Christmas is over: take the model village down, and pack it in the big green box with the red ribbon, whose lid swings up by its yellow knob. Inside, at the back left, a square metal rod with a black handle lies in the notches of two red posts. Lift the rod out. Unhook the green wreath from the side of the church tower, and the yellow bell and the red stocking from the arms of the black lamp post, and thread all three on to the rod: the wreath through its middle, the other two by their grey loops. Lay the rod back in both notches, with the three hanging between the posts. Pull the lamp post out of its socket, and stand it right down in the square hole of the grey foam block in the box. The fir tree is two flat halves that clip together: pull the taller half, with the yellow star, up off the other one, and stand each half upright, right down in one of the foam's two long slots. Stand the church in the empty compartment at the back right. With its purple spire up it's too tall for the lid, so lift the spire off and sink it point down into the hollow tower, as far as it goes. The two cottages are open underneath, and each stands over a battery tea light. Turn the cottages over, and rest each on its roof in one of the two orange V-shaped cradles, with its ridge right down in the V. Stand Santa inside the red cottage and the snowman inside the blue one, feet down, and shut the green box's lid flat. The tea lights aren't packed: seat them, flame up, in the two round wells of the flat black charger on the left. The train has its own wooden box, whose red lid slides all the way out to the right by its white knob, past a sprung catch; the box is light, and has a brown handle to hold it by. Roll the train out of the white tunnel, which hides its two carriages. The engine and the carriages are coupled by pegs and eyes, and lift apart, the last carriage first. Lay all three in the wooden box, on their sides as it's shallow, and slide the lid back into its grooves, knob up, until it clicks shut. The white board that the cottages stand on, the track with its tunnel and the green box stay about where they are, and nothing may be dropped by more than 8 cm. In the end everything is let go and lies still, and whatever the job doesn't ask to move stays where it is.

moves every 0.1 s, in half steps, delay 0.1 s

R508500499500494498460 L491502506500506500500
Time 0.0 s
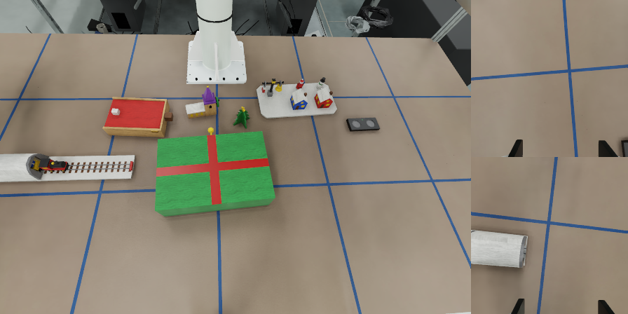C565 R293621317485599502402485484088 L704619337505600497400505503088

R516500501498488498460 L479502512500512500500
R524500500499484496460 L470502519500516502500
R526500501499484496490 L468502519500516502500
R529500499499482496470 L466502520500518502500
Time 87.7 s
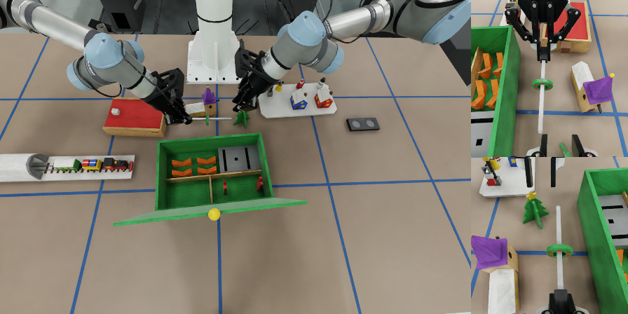C565 R468653353547588502505500400017 L509643364450587498494499600032

L542500526
L542500526
L542500526
L542500526
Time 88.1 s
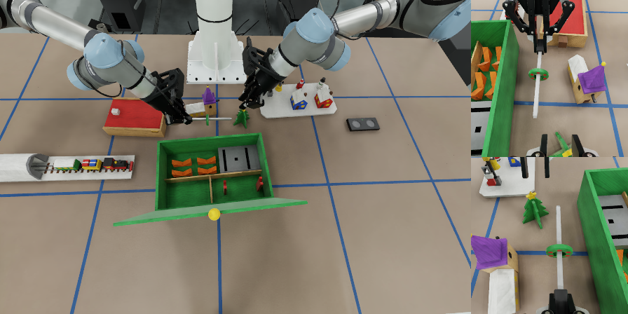C565 R468653353547588502505500400017 L514643367450587497493499600032

L542500526
L540500526
L540500528
L539500530
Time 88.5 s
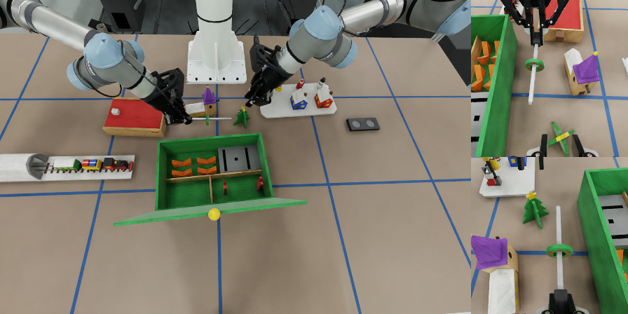C565 R468653353547588502505500400017 L519643370450587497493499600032

L539500530500498502500
L539500530
L539500530
L539500530
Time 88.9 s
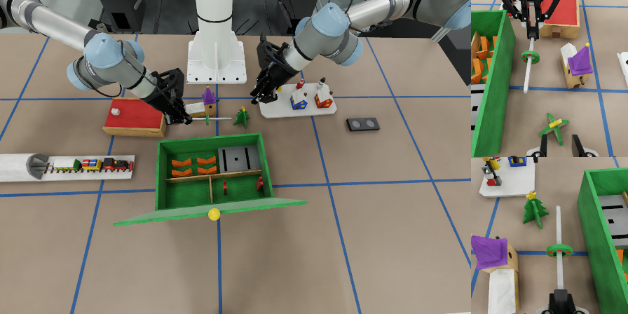C565 R468653353547588502505500400017 L524643373450587497492499600032

L539500530
L539502530
L539502532
L537502531
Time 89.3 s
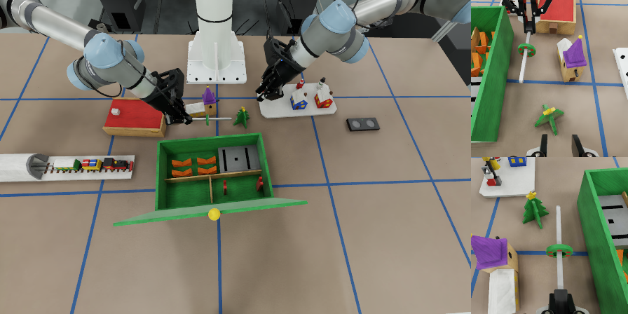C565 R468653353547588502505500400017 L529643376450586496492499600032

L537502533500498500500
L537500533
L537500533
L537500533
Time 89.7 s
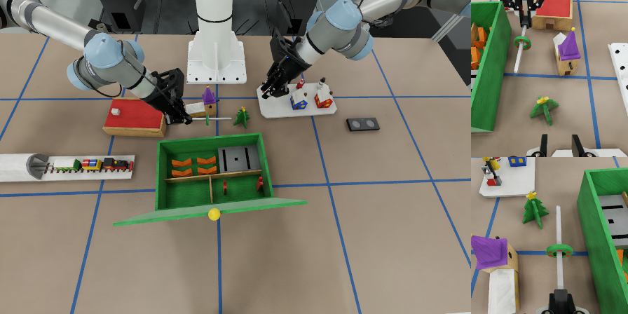C565 R468653353547588502505500400017 L534643380450587496491499600032

L537500533
L537502533
L536502535
L534502535
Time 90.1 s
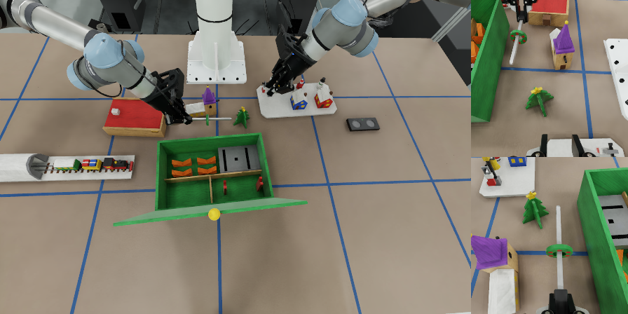C565 R468653353547588502505500400017 L538643384450587496491499600032

L534502537
L534502537
L534502537500498500500
L534502537
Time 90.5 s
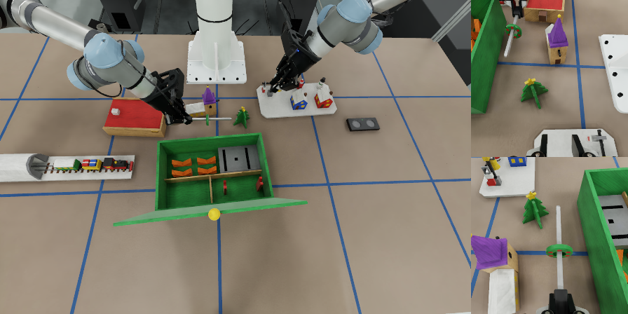C565 R468653353547588502505500400017 L543644388450587496491499600032

L534502537
L534500537
L534500537
L534500537
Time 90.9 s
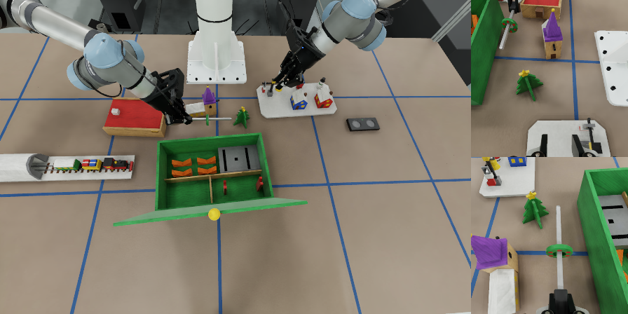C565 R468653353547588502505500400017 L547644392450587495490500600032

L534502537
L532502536
L530502534
L529502532
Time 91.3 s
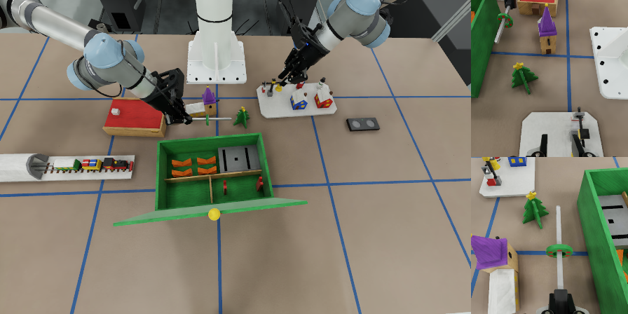C565 R468653353547588502505500400017 L551644396450587495490500600032

L527502529500498500500
L524500527
L518500524
L516500521
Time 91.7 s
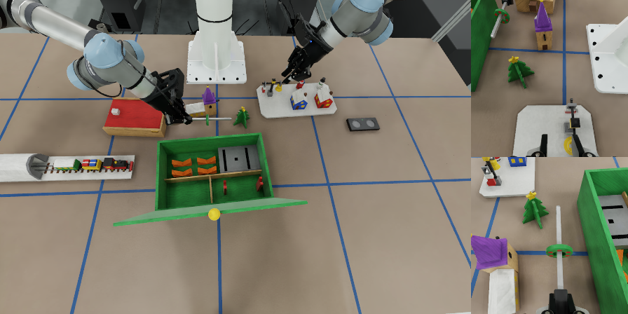C565 R468653353547588502505500400017 L554644400450587495489500599032

L515500519
L515500519
L513500517
L513500517
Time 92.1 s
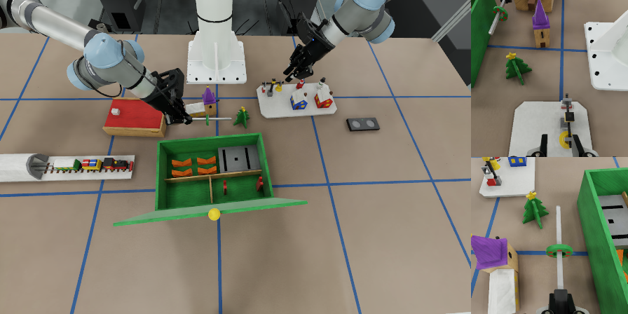C565 R468653353547588502505500400017 L556645402450587495489500599032

L512500514
L510500514
L510500512
L508500512
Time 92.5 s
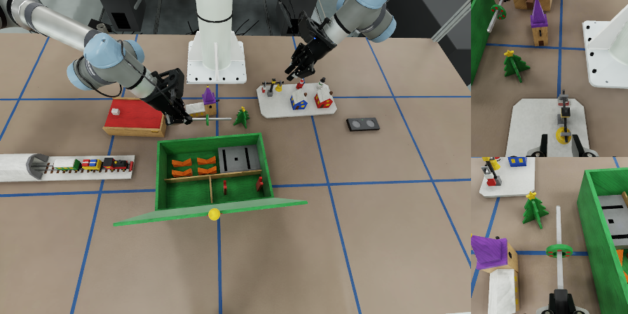C565 R468653353547588502505500400017 L558645403450587495489500599032

L508500510
L506500509
L506500509
L504500509
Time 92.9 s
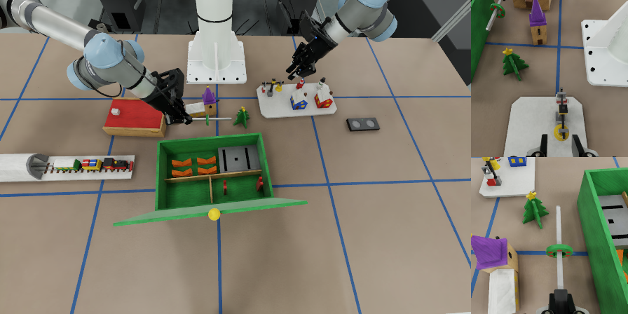C565 R468653353547588502505500400017 L559645404450587495489500599032

L504500509
L505500507
L505500507
L505500507
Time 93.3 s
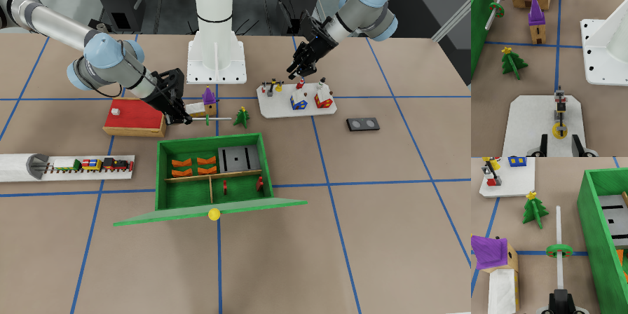C565 R468653353547588502505500400017 L560645405450587495489500599032

L505500507
L504500509
L504500509
L505500507
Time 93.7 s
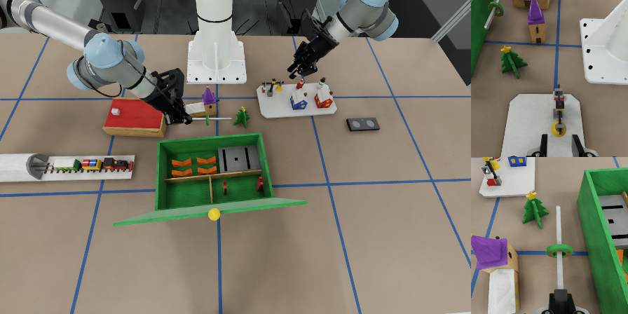C565 R468653353547588502505500400017 L560645406450587495489500599032

L503500505
L501500504
hold
hold
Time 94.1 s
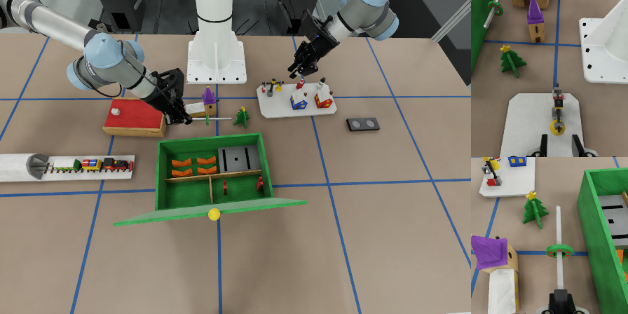C565 R468653353547588502505500400017 L561645406450587495489500599032

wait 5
L494510499
L490520498
L484528499
L482534499
L484530499
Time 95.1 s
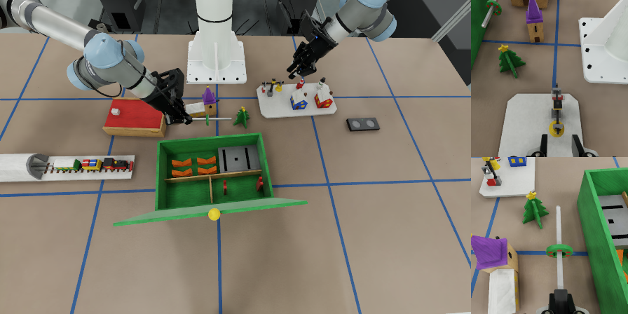C565 R468653353547588502505500400017 L559647406450587495489500599032

L484528499
L486526499
L486526497
L486524497
